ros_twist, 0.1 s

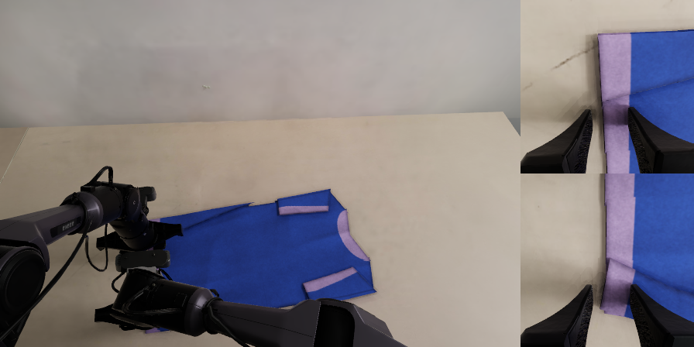R 198 231 25, 16 23 -96, 14 -97 -21, 38. L 335 253 17, 8 1 -100, 15 -99 0, 37. Camera 9 28 704, 60 -3 -80, -5 -100 0

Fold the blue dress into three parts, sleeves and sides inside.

right_twist: {linear: {x: 0.004, y: 0.003, z: 0.001}, angular: {x: 0.03, y: 0.03, z: 0.05}}
right_gripper: {position: 0.000}
left_twist: {linear: {x: 0.002, y: -0.008, z: 0.001}, angular: {x: 0.00, y: -0.01, z: 0.05}}
left_gripper: {position: 0.000}
